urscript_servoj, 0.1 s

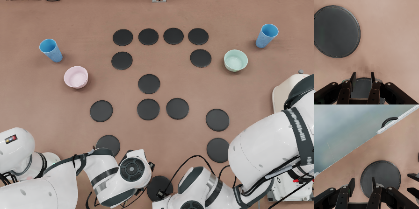R joints 68 25 33 -134 -47 156 -5, -128 -16 35, 7 15 -99, 53 83 16, 42. L joints 32 -21 -136 -146 -48 158 -118, -49 81 29, -3 -4 -100, 84 -54 -1, 36. Camera -90 17 1032, 36 1 -93, -1 -100 -2
servoj([1.1912, 0.4285, 0.5754, -2.3471, -0.8257, 2.7258, -0.0939]) # right
rq_move(136) # right
servoj([0.5645, -0.3637, -2.3813, -2.5469, -0.8290, 2.7554, -2.0639]) # left
rq_move(152) # left

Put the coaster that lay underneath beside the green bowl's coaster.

servoj([1.2284, 0.4317, 0.5427, -2.3320, -0.8768, 2.7059, -0.0389]) # right
rq_move(134) # right
servoj([0.5779, -0.3669, -2.3935, -2.5412, -0.8307, 2.7626, -2.0558]) # left
